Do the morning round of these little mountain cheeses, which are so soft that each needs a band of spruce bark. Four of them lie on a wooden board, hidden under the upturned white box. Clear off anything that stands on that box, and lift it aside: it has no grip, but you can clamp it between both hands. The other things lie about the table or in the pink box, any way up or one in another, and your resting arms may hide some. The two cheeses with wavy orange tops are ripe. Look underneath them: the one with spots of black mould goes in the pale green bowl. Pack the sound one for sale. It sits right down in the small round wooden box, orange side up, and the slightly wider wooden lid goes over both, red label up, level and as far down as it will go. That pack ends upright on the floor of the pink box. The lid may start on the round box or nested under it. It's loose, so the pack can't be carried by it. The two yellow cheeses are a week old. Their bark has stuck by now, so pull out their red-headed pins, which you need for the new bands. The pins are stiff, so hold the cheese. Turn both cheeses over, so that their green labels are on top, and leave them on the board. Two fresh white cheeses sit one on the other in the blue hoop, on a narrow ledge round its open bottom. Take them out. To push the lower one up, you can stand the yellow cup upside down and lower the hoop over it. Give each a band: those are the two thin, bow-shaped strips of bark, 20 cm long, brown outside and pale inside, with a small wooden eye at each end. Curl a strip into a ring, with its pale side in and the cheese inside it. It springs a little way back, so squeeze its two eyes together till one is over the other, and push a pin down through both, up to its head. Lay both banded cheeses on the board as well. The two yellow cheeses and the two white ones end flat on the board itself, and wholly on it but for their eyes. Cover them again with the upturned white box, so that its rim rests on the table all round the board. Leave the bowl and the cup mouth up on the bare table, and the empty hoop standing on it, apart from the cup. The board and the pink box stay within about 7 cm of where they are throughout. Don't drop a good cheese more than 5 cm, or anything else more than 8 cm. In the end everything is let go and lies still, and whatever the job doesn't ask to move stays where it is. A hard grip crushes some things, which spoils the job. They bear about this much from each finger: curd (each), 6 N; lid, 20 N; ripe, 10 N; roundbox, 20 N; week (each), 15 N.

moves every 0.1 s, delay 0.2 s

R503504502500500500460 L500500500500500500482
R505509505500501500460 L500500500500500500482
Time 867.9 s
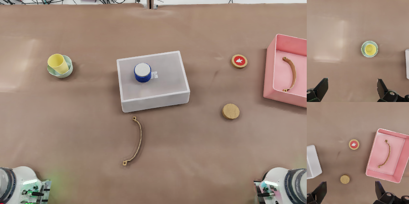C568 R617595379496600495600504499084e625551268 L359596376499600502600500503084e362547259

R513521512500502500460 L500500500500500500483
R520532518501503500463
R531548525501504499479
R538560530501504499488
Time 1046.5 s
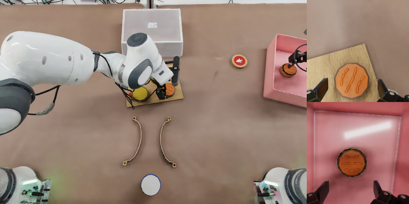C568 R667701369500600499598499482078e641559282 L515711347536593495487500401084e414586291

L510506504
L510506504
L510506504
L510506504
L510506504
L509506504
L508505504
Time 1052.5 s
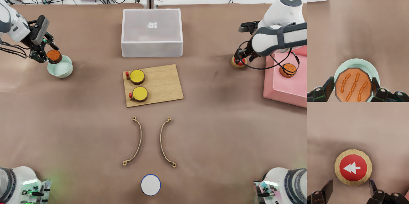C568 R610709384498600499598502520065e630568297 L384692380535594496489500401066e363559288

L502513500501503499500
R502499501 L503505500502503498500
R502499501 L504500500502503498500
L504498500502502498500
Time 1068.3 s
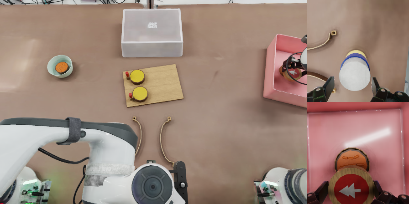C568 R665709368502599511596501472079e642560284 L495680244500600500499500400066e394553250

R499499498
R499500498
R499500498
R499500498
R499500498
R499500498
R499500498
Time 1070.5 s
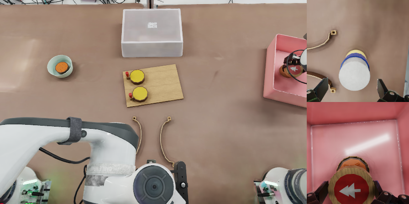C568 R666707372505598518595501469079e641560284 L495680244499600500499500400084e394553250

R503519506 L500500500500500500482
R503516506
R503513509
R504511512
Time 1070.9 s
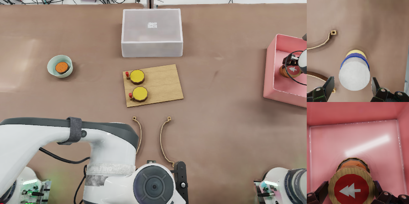C568 R666709372505598519595501468079e641561286 L495680244499600500499500400066e394553250

R505510515
R506510518
R506511518499501501500
R506513517497501501500
R505514515496501502500
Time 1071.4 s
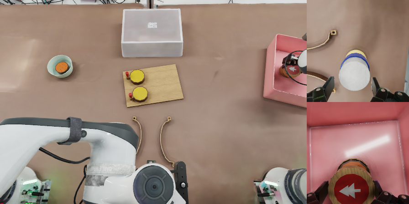C568 R666709373505598520595501468079e642562286 L495680244499600500499500400066e394553250

R505514513495501502500
R504514513494501502500
R503513512494501502500
R503513512494500502500
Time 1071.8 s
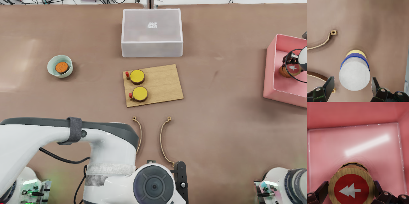C568 R667709375505598518595501468079e642562288 L495680244499600500499500400066e394553250

R502513512494500503500
R502514512494500503500
R501514512494500503500
R501514512494500503500
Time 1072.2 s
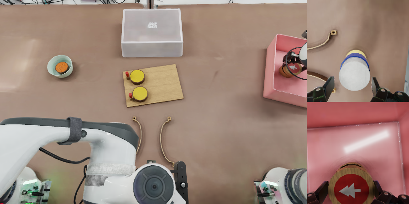C568 R668710375504599513595500468079e642563289 L495680244499600500499500400066e394553250

R500514512494500503500
R499514512494500503500
R499513512494500504500
R499513512494500504500
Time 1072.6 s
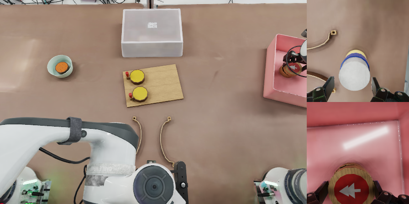C568 R669710376503600508595499468079e643564290 L495680244499600500499500400066e394553250

R499513512494500504500
R498514512494500504500
R498514512495500504500
R498514512496500504500
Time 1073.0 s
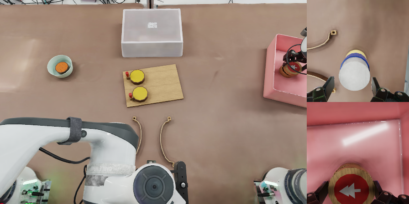C568 R669711376502600503595499468079e643566291 L495680244499600500499500400066e394553250

R497513511497500503500
R497512511498500503500
R497512510498500503500
R497511510499500503500
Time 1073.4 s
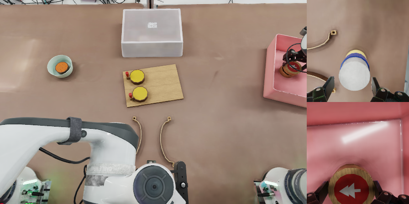C568 R669711376502600501595499468079e644567292 L495680244499600500499500400066e394553250

R497511509499500503500
R497511509499500503500
R497511509499500503500
R497511509499500503500
R497511509499500503500
R497511509499500503500
R498509507
R500505505
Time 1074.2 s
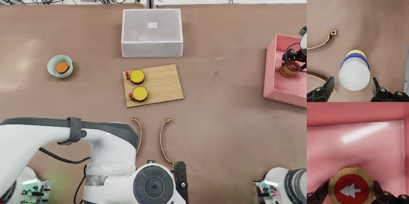C568 R668713378501600500595499468079e644568294 L495680244499600500499500400066e394553250

R500502503
R500502502
R500502501
R500502501
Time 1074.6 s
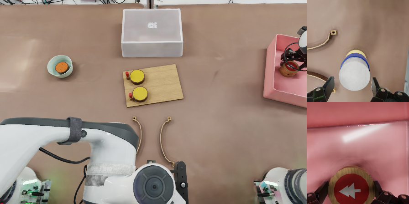C568 R668713378500600499595500468079e645569295 L495680244499600500499500400066e394553250

R500502501
R500502501
R500502501
R500502501
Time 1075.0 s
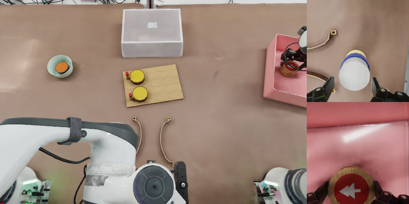C568 R668713379500600499595500468079e645569295 L495680244499600500499500400066e394553250

R500502501
R500502501
R500502501
R500502501
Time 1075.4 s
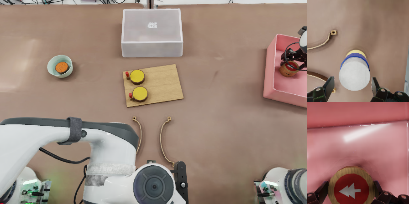C568 R668713379499600500595501468079e645569295 L495680244499600500499500400066e394553250

hold
hold
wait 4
R499500500500501500505 L500500500500499500519
R499500500500501500505 L500500500500499500519
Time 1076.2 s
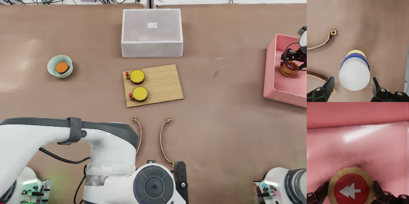C568 R668714379499600500595501468079e645569295 L495680244499600500499500400066e394553250

R499500500500500500505 L500500500500500500518
L500500500500500500507
R501495500
R502493500
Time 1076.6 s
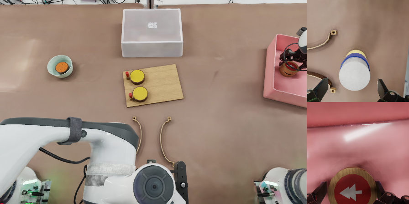C568 R668715379498600499595501468084e646570296 L495680244499600500499500400084e394553250

R502491500
R502491499
R502491499
R502492499
R502492499
R501490495
R500489492
R498483487
R497477483
R496471480 L500500500500500500482
R495465477 L500500500500499500482
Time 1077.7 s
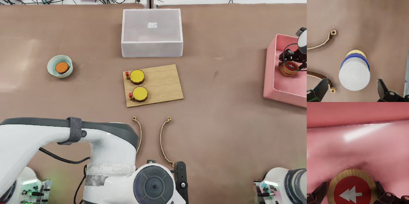C568 R668716379498600499595502468084e646570296 L495680244499600500499500400084e394553250

R495464477 L500500500500499500482
R496467477
R497473478
R498479479
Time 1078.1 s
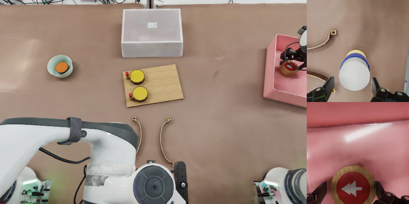C568 R667711378498600500595502468084e645568294 L495680244499600500499500400066e394553250

R498482480
R499484482
R499484483
R499483483
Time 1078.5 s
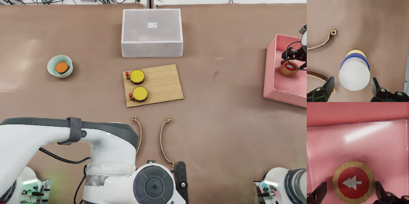C568 R666710377498600500595502468084e644566292 L495680244499600500500500400066e394553250

R499483483
R499483483
R499483483
R499483483
R499484485
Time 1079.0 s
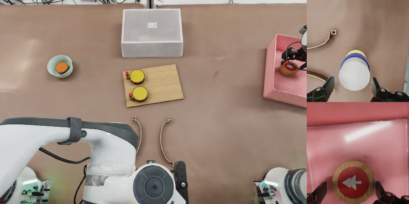C568 R667710377498600500595502468084e644566292 L495680244499600500500500400066e394553250

R499485490
R499488495
R500491499
R500494501
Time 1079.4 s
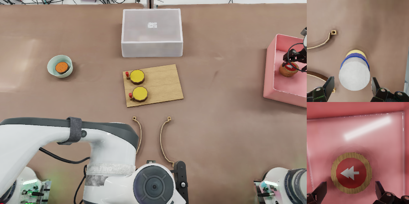C568 R666708373498600499595501468084e643564289 L495680244499600500500500400066e394553250

R501494502
R501494503
R501494503
R501494503
R501494503
R501494503
R501494503
R501494503
R501496502
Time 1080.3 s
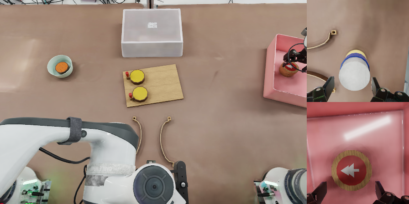C568 R666707372498600499595501468084e643563288 L495680244499600500500500400066e394553250

R501498501
hold
hold
hold
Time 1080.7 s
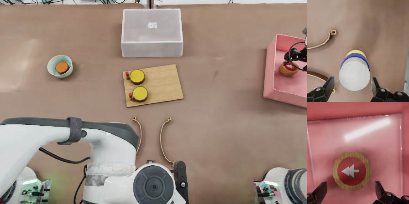C568 R666706373499600500595501468084e642563288 L495680244499600500500500400066e394553250

R500501501500498500500 L500500500500501500518
R501501503500496500500 L500500500500501500518
R501500505500489500500 L500500500500501500518
R502500508500484499500 L500500500500501500507
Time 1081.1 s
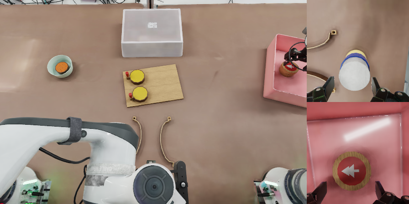C568 R666706373499600500595501469084e643563288 L495680244499600500500500400072e394553250

R503500511500480499500
R505501513500478499500
R506501515500479498500 L500500500500501500482
R508502515500480498500 L500500500500501500482
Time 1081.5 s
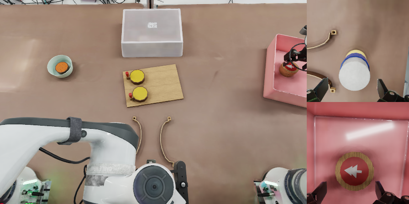C568 R665705374498600500599502486084e643563287 L495680244499600500500500400084e394553250

R508504514500484498500 L500500500500501500482
R508505513500488498500
R507507512500492498500
R507507511499495498500
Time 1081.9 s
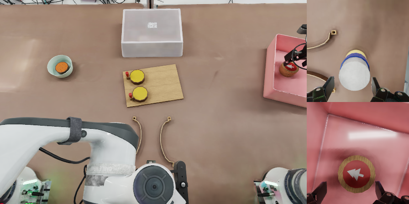C568 R666704375498600501600502502084e643563287 L495680244499600500500500400066e394553250

R506508510499497498500
R507508510499498498500
R507508510
R507508510
